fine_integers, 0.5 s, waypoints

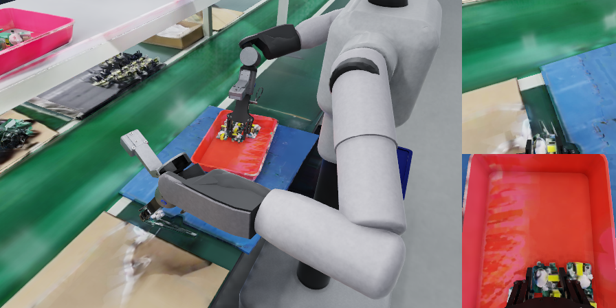R 357 -43 34, -8 49 -87, 99 16 0, 40. L 373 391 84, 56 -16 -81, -29 -96 0, 36. Camera -49 784 715, 36 -68 -64, -89 -46 0
35657,-4339,3365,-17512,-20686,-4684,3959,37288,39063,8366,28822,-4226,9249,3615

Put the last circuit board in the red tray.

35729,-4670,5270,-17512,-20678,-4684,4462,36574,30865,8275,27314,-7461,9223,2617
